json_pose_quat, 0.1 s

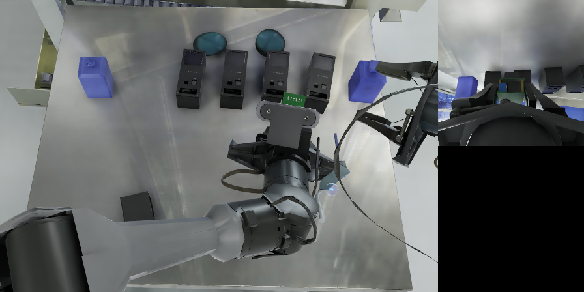R 333 -210 155, 56 69 -46, 82 -37 44, 58. L 297 -92 76, 76 -14 -64, 18 98 0, 34. Camera -4 20 712, 41 -1 -91, 1 -100 2
{"right": {"position": [0.333, -0.210, 0.155], "rotation": [0.095, -0.650, -0.555, -0.510], "gripper": 0.058}, "left": {"position": [0.297, -0.092, 0.076], "rotation": [0.424, 0.083, 0.901, -0.039], "gripper": 0.034}}

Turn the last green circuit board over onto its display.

{"right": {"rotation": [0.095, -0.650, -0.556, -0.509]}, "left": {"position": [0.295, -0.092, 0.070], "rotation": [0.417, 0.082, 0.905, -0.038], "gripper": 0.000}}
